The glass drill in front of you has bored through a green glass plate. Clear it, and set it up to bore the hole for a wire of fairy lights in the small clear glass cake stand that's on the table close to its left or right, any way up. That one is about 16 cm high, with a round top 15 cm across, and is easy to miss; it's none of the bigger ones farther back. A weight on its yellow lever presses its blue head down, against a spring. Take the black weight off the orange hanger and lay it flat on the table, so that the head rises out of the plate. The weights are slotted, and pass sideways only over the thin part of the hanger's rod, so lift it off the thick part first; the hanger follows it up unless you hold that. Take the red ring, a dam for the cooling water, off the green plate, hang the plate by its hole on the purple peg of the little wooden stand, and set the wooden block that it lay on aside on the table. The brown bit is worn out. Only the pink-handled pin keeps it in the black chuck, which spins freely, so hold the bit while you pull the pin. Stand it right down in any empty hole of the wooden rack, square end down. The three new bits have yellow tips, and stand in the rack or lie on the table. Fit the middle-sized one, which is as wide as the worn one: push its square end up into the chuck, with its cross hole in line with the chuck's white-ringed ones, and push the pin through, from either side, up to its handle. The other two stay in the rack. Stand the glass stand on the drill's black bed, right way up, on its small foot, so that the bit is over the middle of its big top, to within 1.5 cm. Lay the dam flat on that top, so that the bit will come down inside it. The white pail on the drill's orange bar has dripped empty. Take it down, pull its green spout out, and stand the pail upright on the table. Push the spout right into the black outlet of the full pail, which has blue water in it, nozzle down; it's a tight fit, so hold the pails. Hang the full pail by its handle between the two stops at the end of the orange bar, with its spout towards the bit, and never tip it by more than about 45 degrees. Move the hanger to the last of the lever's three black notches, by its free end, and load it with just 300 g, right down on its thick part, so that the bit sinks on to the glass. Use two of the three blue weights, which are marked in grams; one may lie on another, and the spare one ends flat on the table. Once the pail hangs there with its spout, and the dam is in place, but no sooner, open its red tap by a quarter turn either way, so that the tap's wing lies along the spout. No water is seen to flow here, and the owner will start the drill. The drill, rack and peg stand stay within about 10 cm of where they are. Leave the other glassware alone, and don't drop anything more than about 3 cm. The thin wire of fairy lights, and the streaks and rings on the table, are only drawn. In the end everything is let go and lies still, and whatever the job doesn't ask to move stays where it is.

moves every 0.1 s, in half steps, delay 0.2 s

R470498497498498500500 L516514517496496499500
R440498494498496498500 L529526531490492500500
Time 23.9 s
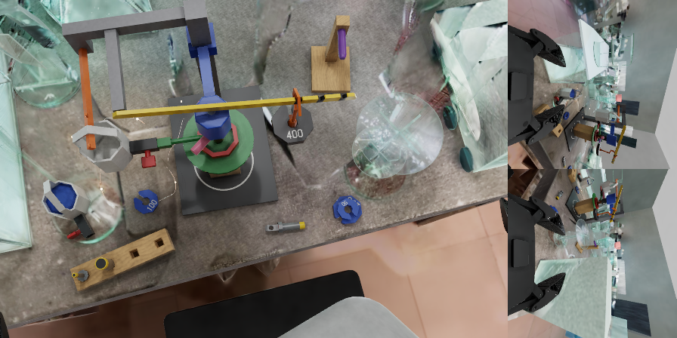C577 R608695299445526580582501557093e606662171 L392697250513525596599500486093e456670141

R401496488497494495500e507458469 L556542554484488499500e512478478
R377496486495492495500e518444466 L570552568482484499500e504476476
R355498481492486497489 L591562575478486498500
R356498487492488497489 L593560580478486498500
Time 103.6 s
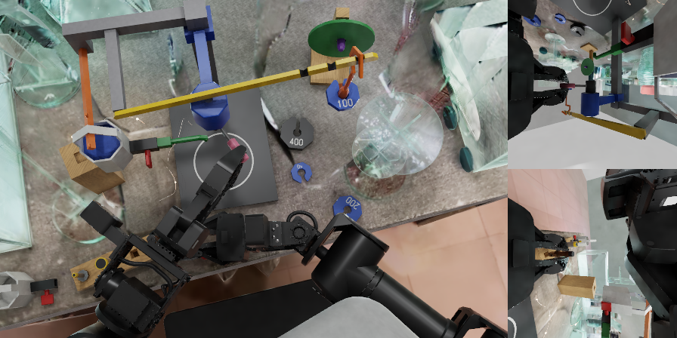C577 R455718274401515499499500600014e586690221 L497673303557500582501400499012e417675175

R498496500e506498511
hold
hold
hold
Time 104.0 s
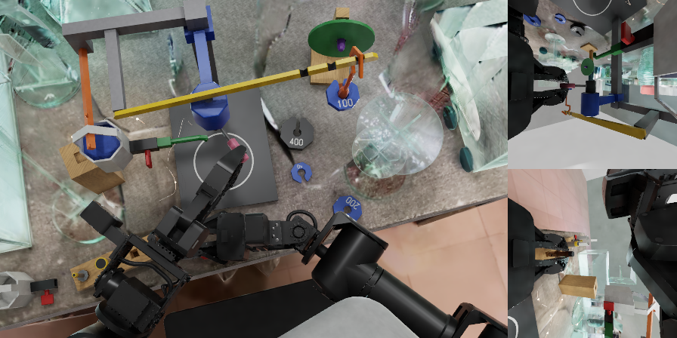C577 R455718274401515499499500600014e587690223 L497673303557500582501400499012e417675175

hold
R500504502
R500510500
R500514500
R498514500e507498521
R498510500e510496524
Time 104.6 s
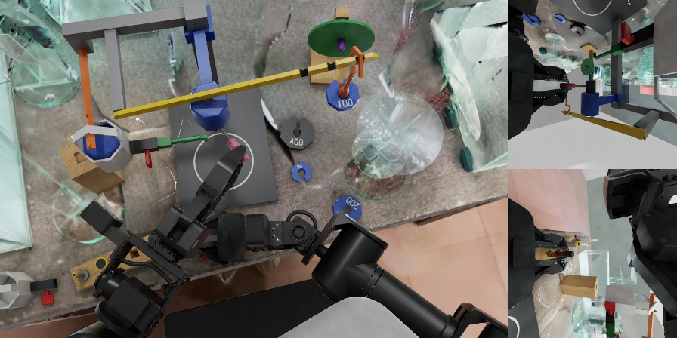C577 R455719274401515499499500600014e587690223 L497673303557500582501400499012e417675175

R500512498
R500512498
R500516500
R498514500
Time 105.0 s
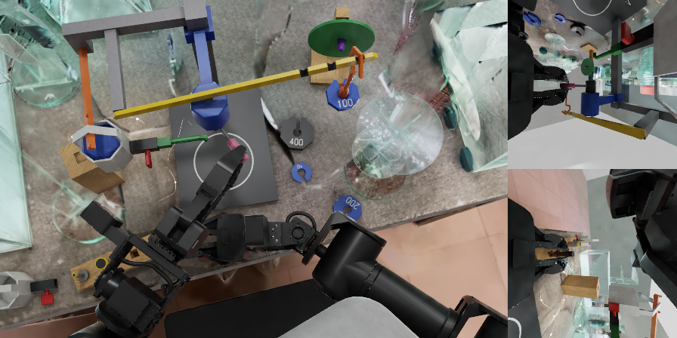C577 R455722274401515499499500600014e588689226 L497673303557500582501400499012e417675175

R498510500e503498517
R498510500e507496519
R500512498
R502516498
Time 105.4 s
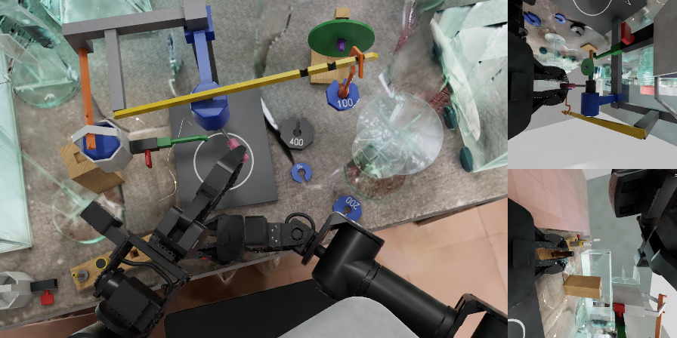C577 R455724274401515499499500600014e587689227 L497673303557500582501400499012e417675175

R502510500
R500506500
hold
hold
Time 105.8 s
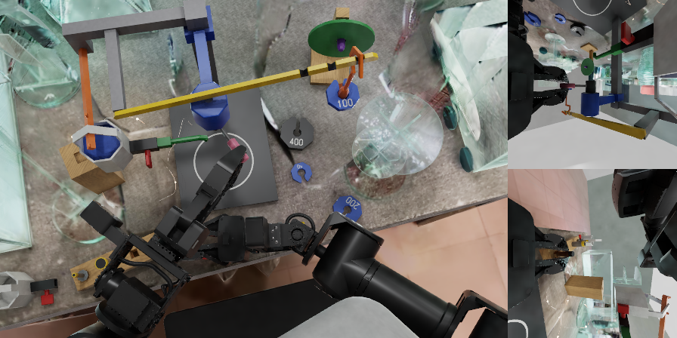C577 R455726274401515499499500600014e587689228 L497673303557500582501400499012e417675175

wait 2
R500500500502498500514
R500500500502498500510
R498500500500500500508
hold
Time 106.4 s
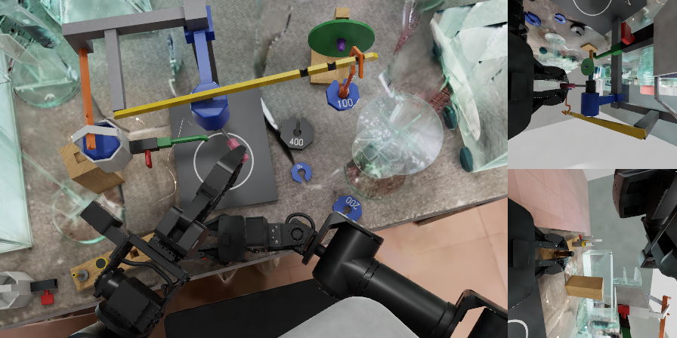C577 R455726274401515499499500600018e587689229 L497673303557500582501400499012e417675175

hold
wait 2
R524488500
R549474500
R586486510501498480505
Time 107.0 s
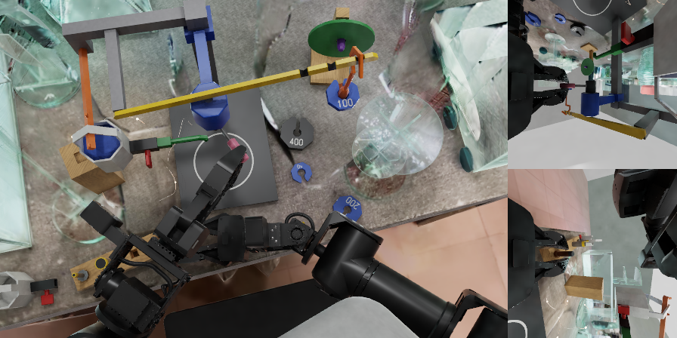C577 R455726274401515499499500600023e587689229 L497673303557500582501400499012e417675175

R605500515502496462505
R622498522505496454500
R626504520506496448500
R630506521507494444500
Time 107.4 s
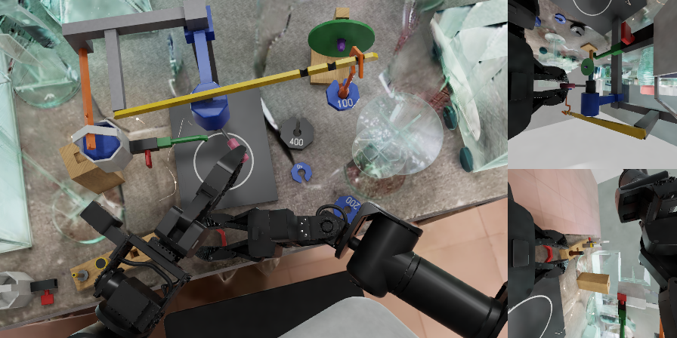C577 R474725275406534497497501600026e604683230 L497673303557500582501400499012e417675175

R628502523507492446500e554452541
R625500526509494447500e539456545
R621502526509496447500
R602500520507494455500
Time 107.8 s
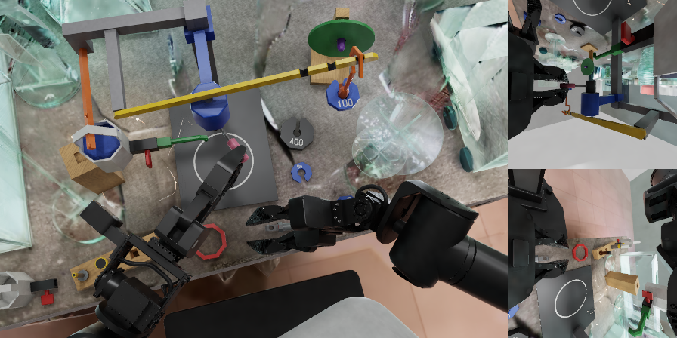C577 R501729278428569495493501600027e618673238 L497673303557500582501400499012e417675175

R582502517504494462500
R557502513502496474500
R535498512503498484500
R517500505501498492500
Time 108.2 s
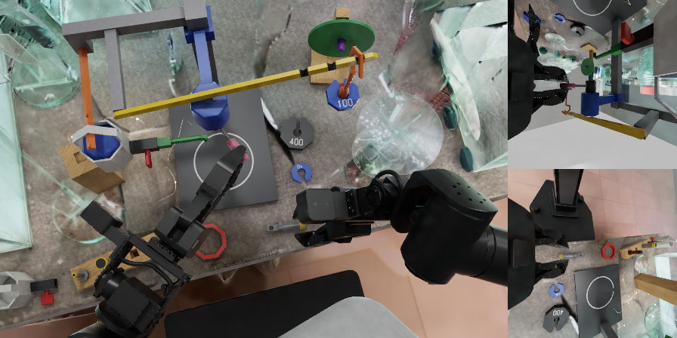C577 R522731282453588495490500600027e622665247 L497673303557500582501400499012e417675175

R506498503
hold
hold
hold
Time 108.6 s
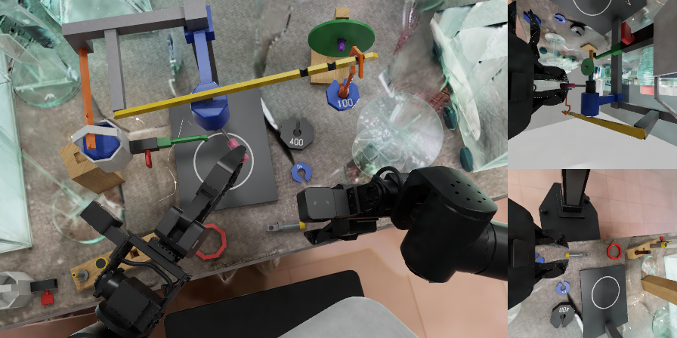C577 R525731282458590495489500599027e622664250 L497673303557500582501400499012e417675175

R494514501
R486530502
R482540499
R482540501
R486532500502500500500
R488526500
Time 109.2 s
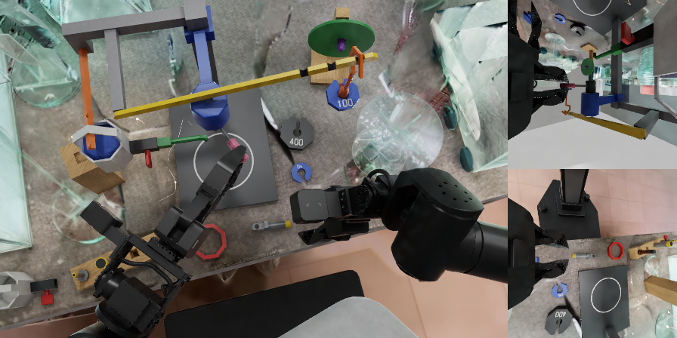C577 R522737283458591495489500599027e620666250 L497673303557500582501400499012e417675175

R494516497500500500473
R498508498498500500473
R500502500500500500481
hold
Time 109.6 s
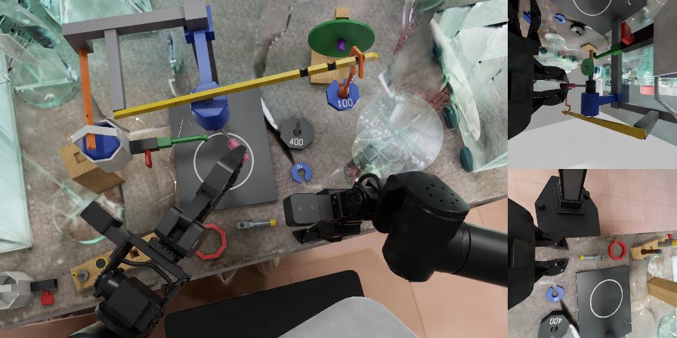C577 R521741283458591496489499599011e618668250 L497673303557500582501400499012e417675175

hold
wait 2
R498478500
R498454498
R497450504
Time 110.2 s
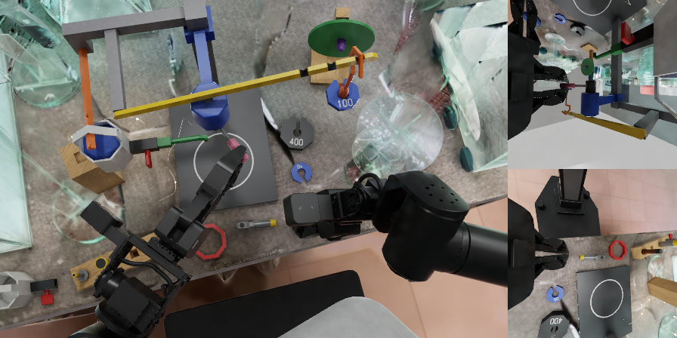C577 R521741282458591496489499599000e618667250 L497673303557500582501400499012e417675175

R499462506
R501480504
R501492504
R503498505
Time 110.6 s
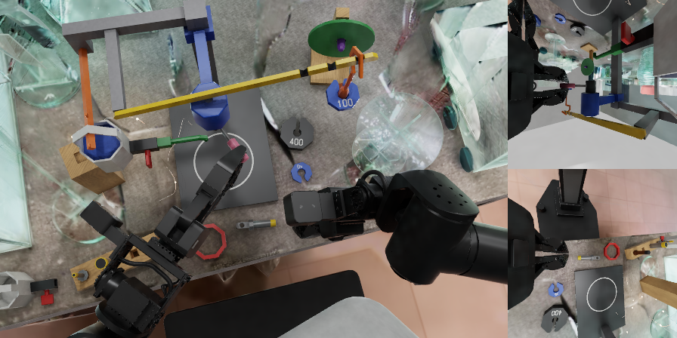C577 R520733282458590496489499599000e618666252 L497673303557500582501400499012e417675175

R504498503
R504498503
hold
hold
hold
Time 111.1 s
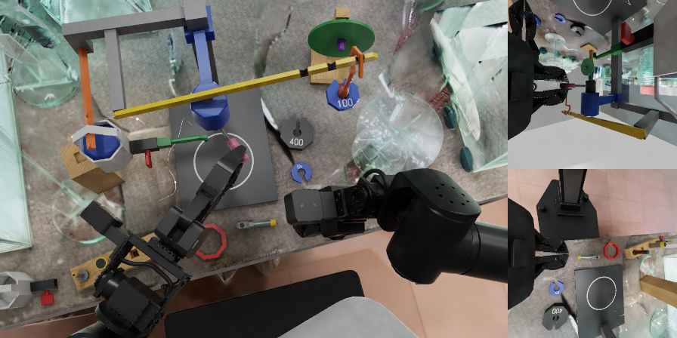C577 R520732282458590496489499599000e618666252 L497673303557500582501400499012e417675175

R477496506498502502528
R454494511498504502528
R450492508500504502523
R461494506502504500509
R479498505
R492500501
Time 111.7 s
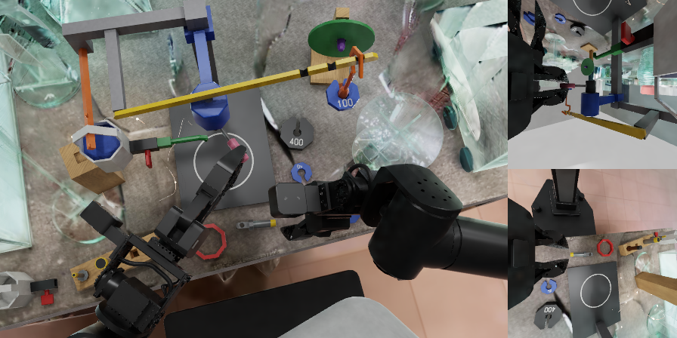C577 R514731284457590497492500600026e612669255 L497673303557500582501400499012e417675175

hold
hold
R492518499
R484534497500498500500
R479542491
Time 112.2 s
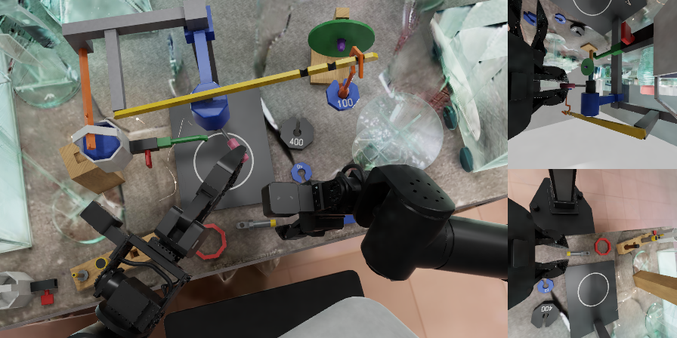C577 R512731285457590498493499600027e609670256 L497673303557500582501400499012e417675175

R481542493
R483536493
R487530494498498500500
R493518495498498500473
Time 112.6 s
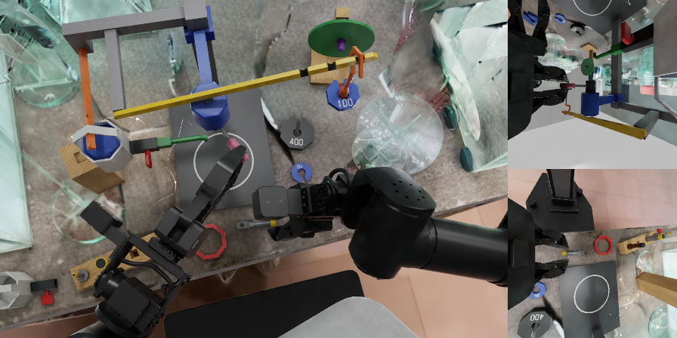C577 R508738284457590497492499600027e607673255 L497673303557500582501400499012e417675175

R496508497500500498473
R496502497500500500481
R498502498500498500487
R500502498500500500487
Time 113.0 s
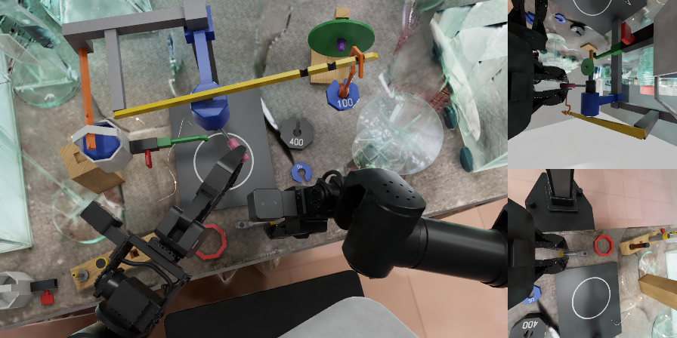C577 R507741284457590497491499600014e605674255 L497673303557500582501400499012e417675175

R500502498500500500487
R500478498
R500456498
R495450503
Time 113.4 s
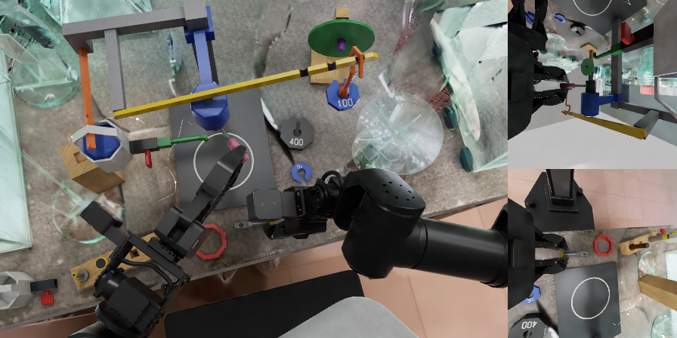C577 R507741284458590496491500600014e605674255 L497673303557500582501400499012e417675175

R495458505
R497478504
R497490504
R498496502
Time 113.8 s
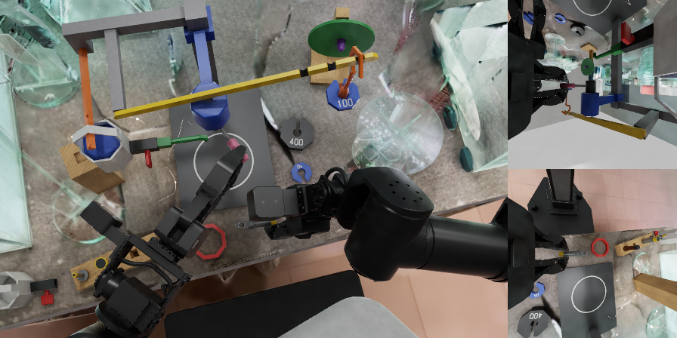C577 R507734283458591496491500600014e605672258 L497673303557500582501400499012e417675175

R498496502
R498496502
R498496502
R498496502
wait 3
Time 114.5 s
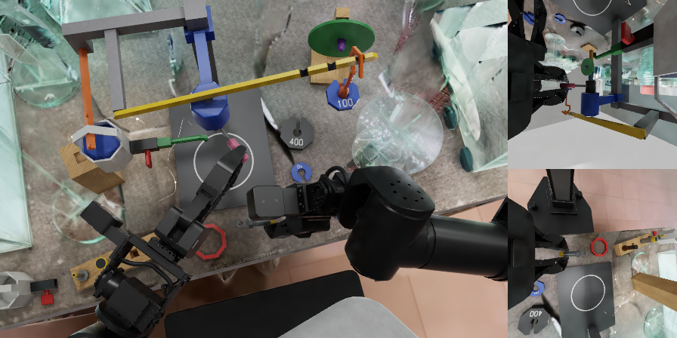C577 R507733284457590497491499600014e605672258 L497673303557500582501400499012e417675175

hold
R494490509505506509490 L500500500500500500509
R487480516509512520490
R484472522513520532490
R482466525516524541490
R485466528515528543490
R485466528515530545490
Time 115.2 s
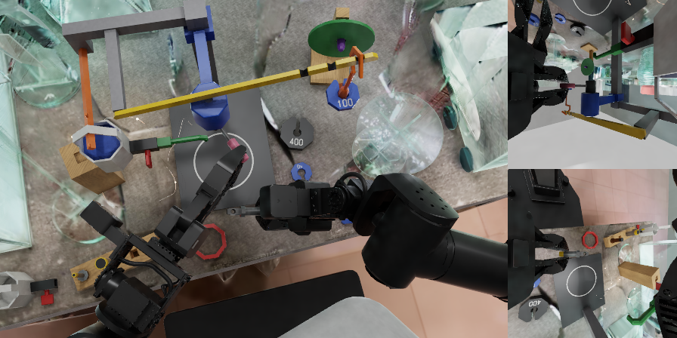C577 R502726289441580509501489599014e610675246 L497673303557500582501400499013e417675175

R483466528517530545490
R485472528515530543490
R485472528515528545490
R483470530515528545490
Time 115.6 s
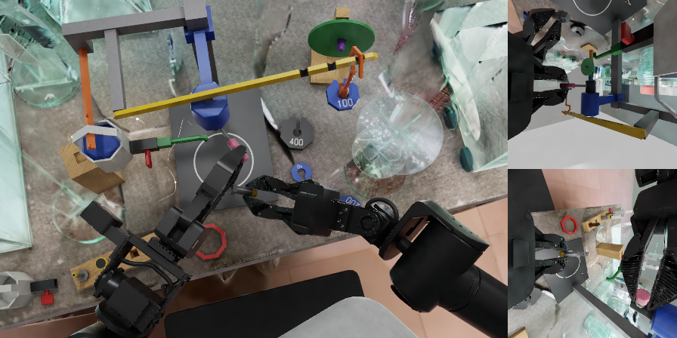C577 R497716296422553534526479594014e614678223 L497673303557500582501400499013e417675175

R485476530515528543490
R481472531517528545490
R479474531515528545490
R475474528515526545490
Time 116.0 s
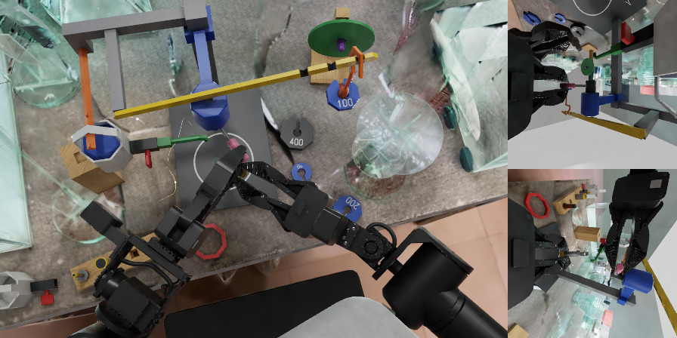C577 R492706304418517555551479583014e607681209 L497673303557500582501400499013e417675175

R475470530517526543490
R475470532517526543490
R475474528514522537490
R476480524511518530490e438516559
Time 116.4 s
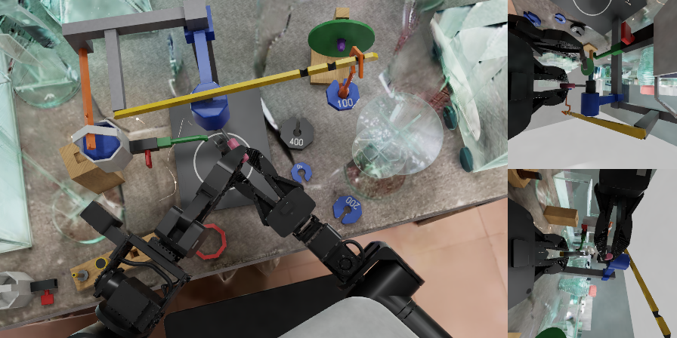C577 R489697311431482570572489568014e591687207 L497673303557500582501400499013e417675175

R483488516507512519490e470510560
R481494507504504511490
R490498500
R492502499e498500512
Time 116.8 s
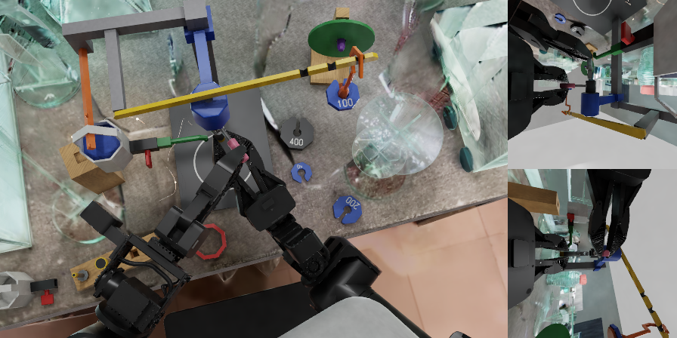C577 R486692316445464576581500558014e579691216 L497673303557500582501400499013e417675175

R496500497e505500509
R496502497
hold
hold
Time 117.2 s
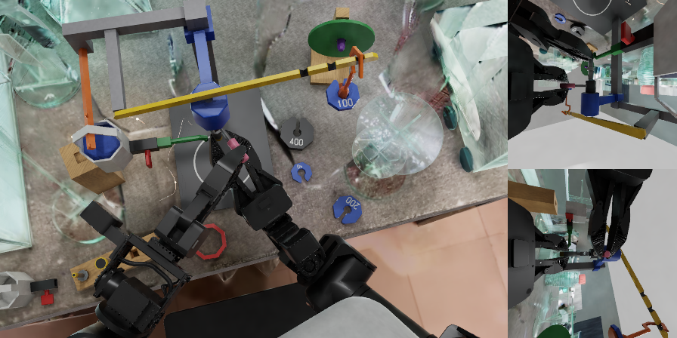C577 R485692316446463576581501558014e578691218 L497673303557500582501400499013e417675175

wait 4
R500494500
R500488500
R500486500e523498522
R502490500e528498529
R496488497
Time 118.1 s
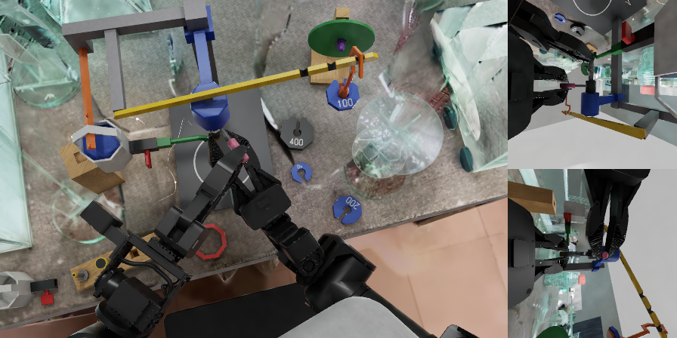C577 R485691316447463576582501558014e579691218 L497673303557500582501400499013e417675175

R496486497502498502490
R500488500
R500488500e519496521
R500488500e522496526
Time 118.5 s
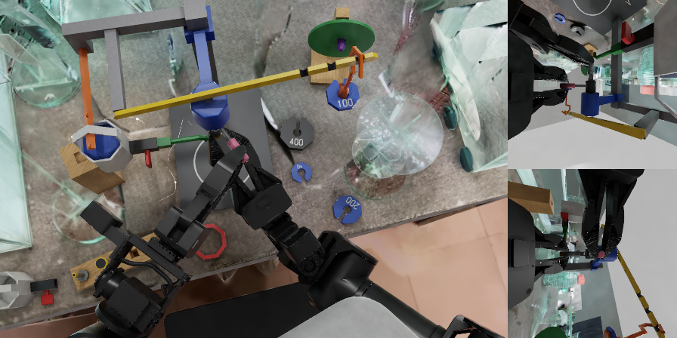C577 R485688316447462576581501558014e583690221 L497673303557500582501400499013e417675175

R498488500
R500486500500500502490
R500488500
R502488498e514496514
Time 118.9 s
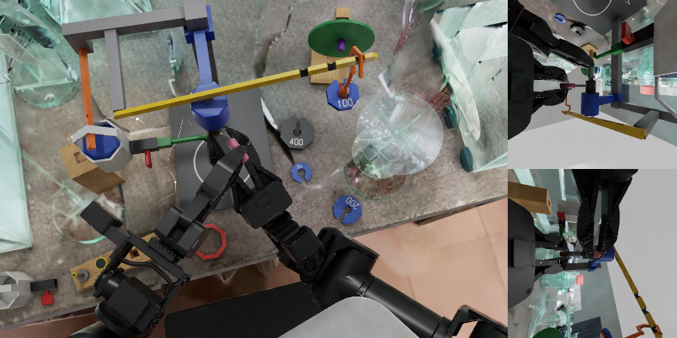C577 R485686316447462576581502558014e585690224 L497673303557500582501400499013e417675175

R502492498e515496519
R500494500
R500496500
R500496500
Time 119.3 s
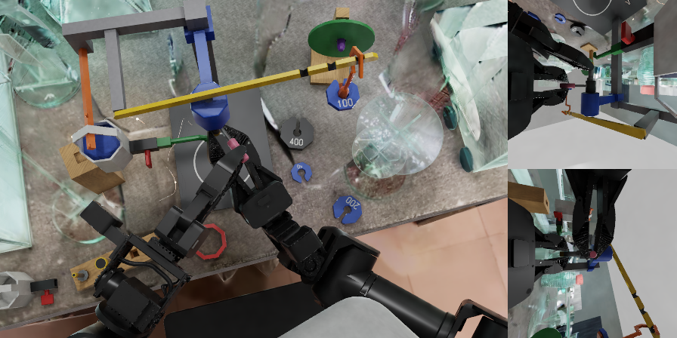C577 R485685316447463576581502558014e587689226 L497673303557500582501400499013e417675175

R500496500
R500496500
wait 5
L497500504
L495500507
L492500511
L490500511
L492500511
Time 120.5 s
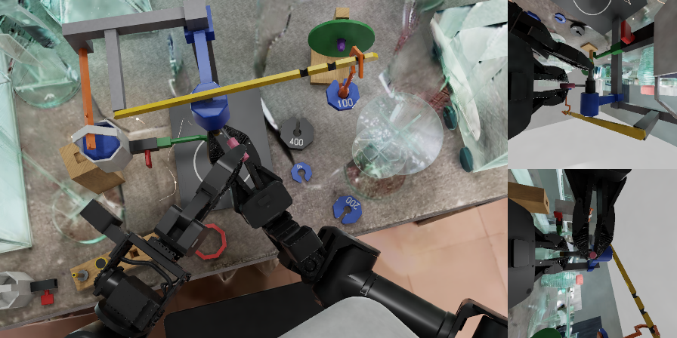C577 R485684316447463576581502558014e588689226 L497673304557500582501400499013e417675175

L490500511
L490500511
L490500511
L490500511
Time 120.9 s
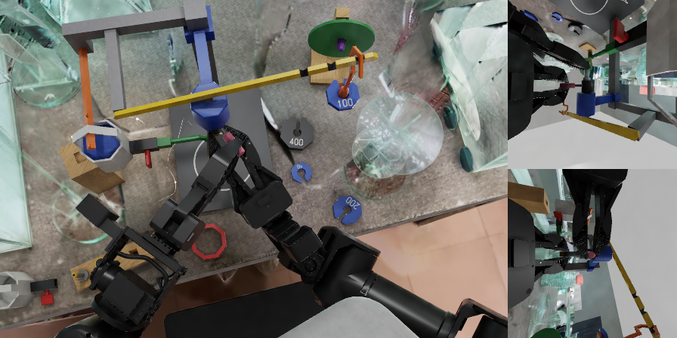C577 R485684316447463576581502558014e588689226 L496673306557500582500400500013e417675177

L490500511
L490500513
L490500513
L492500509
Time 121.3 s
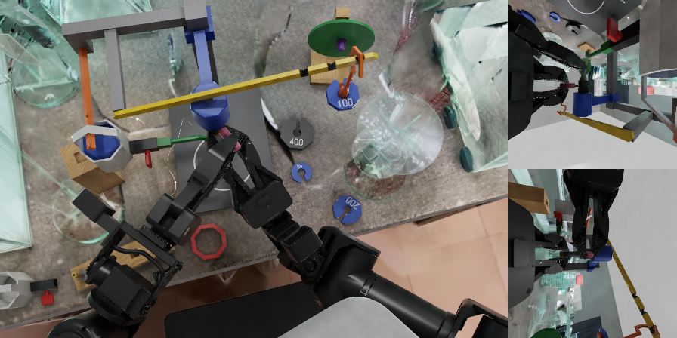C577 R485684316447463576581502558014e588689226 L494673307557500582500400500013e416675178

L495500505
hold
hold
hold
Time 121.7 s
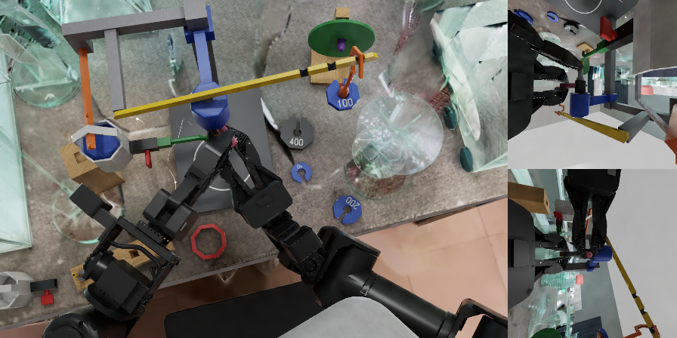C577 R485684316447463576581502558014e588689226 L493673309557500582501400500013e416675179

L498500502500500500514
L498500500500500500511
L498502500500500500507
L500504498
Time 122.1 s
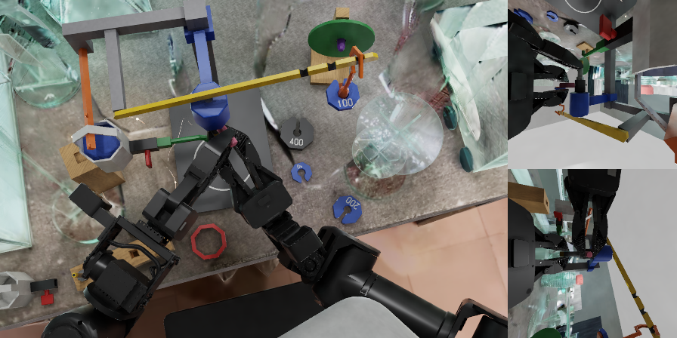C577 R485684316447463576581502558014e588689226 L493672309557500582500400499019e416675179

L500504498
L502504498
hold
L487502478
L474502457
L472520449501498516540
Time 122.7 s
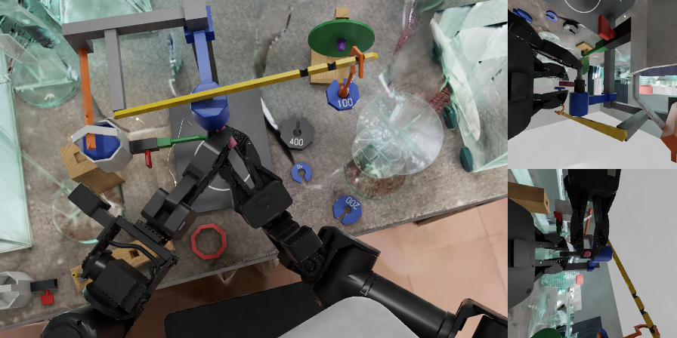C577 R485684316447463576581502558014e588689226 L493672309557500582500400499023e416675179

L476540448501494531540
R500500500502500502514e505498517 L484564447503488547540
R500500500502500502508e505496519 L490584446505486559532
R498506502500498498505 L499590443502486561521
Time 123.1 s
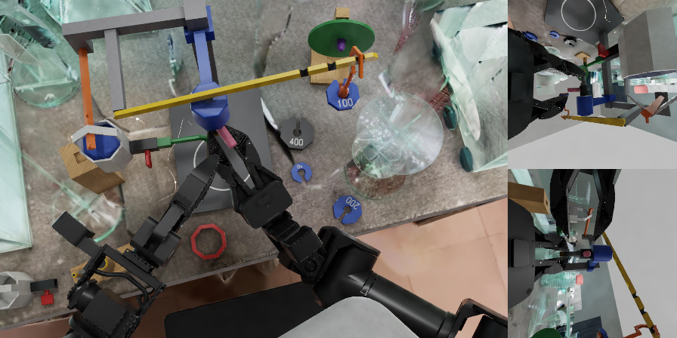C577 R485684316447462576581502558014e588689226 L486679299553507585518402498055e411667169

R502530500495500495500 L499592443502486563512
R518530479 L501588443502486561500
R531536456 L501592443502486561500e563514445
R557546448493498493509 L501596443502486561500e575518447
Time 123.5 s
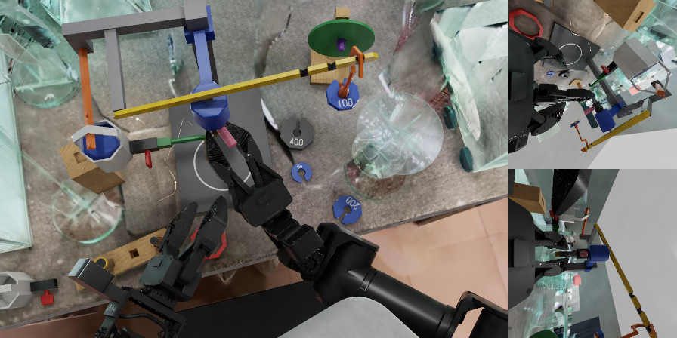C577 R485683315447460575581503558021e589689228 L484697289534526590563422498082e415665159

R576548454489498490509 L499598445502484561500
R604550458484498487507 L499596445503484559500
R619550462482498485500 L501594445501484559500
R627554464481498483500e612432461 L501582454500488551500
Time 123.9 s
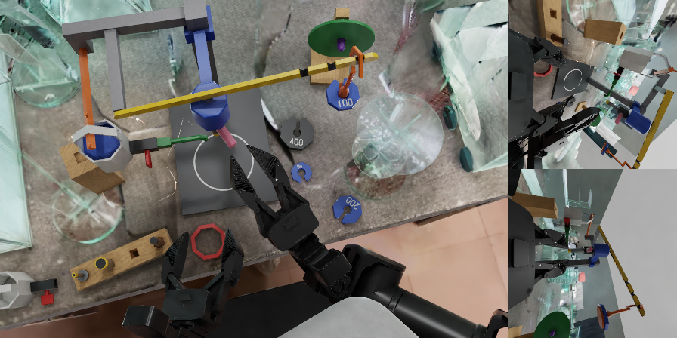C577 R495689307445465576581502559027e598686222 L482713280512532594590456503082e427668150

R627552464481498483500e601424466 L504566462502490541500
R630554474481498483500 L502544476501494529500e545512495
R630556484481498483500 L505530485501496516500e535508496
R629556505481498481500 L499514494501496508500
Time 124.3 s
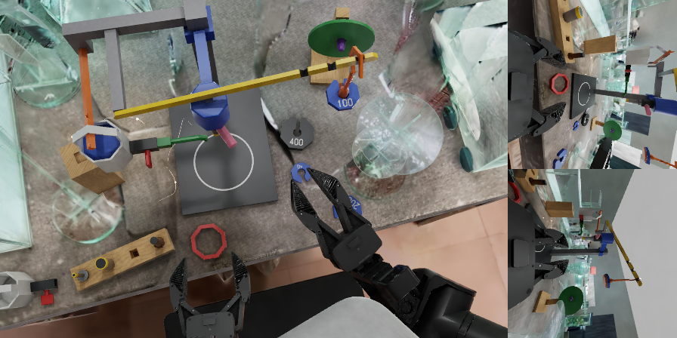C577 R523700299441483579580501560029e622671216 L480729270489530595599496512082e440672148

R629558519479496480500 L500506498
R628556533481496481500e545432525
R628558535483498481500e533442522
R614550533484500483500
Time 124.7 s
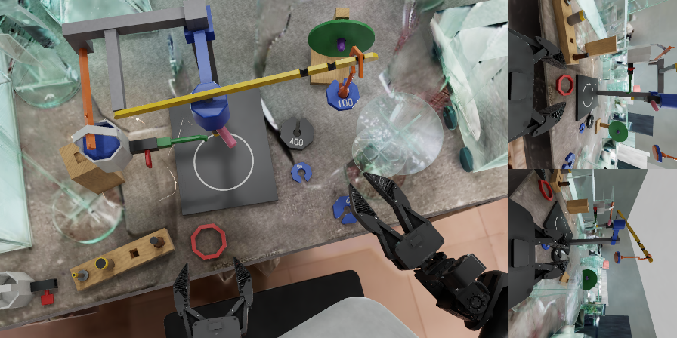C577 R549710301437501578578501563029e636655220 L480732268486530595599501514082e444673147

R597542530486500486500
R566530519491500491500
R547524512493500493500
R525514506
